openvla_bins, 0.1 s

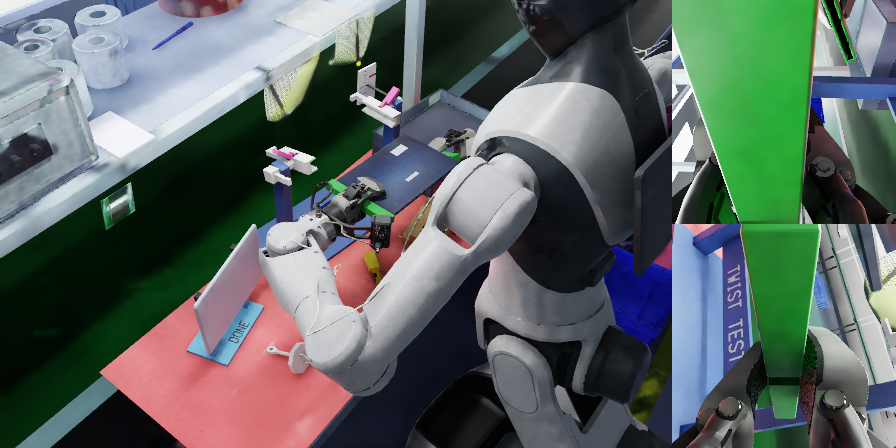R 225 -160 1479, -93 28 -22, -20 -92 -33, 18. L 84 -72 1303, 71 -51 47, 3 70 71, 9. Camera 1140, 0 -72 -69

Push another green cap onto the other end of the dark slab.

130 122 121 141 120 128 9 128 128 128 128 128 128 0
